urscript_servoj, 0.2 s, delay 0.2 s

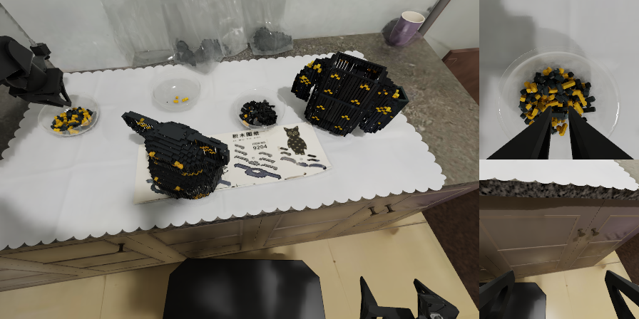R joints 60 7 -8 -119 -2 -3 2, 219 -285 -1, 85 -12 -52, -3 -98 17, 99. L joints 64 -56 -80 58 87 10 -60, 633 506 77, 21 3 -98, 15 -99 0, 18. Torso joints 95. Base. Camera 218 26 502, 50 0 -87, 2 -100 1
servoj([1.0445, 0.1221, -0.1345, -2.0763, -0.0359, -0.0571, 0.0297]) # right
rq_move(3) # right
servoj([1.1230, -0.9764, -1.4034, 1.0141, 1.5219, 0.1738, -1.0453]) # left
rq_move(210) # left
set_torso([0.095])
set_base([0.000, 0.000, 0.0000])

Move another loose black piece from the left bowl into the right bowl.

servoj([1.0844, -0.9326, -1.4027, 0.8821, 1.5322, 0.1185, -1.0111]) # left
rq_move(209) # left
set_base([0.000, 0.000, 0.0010])
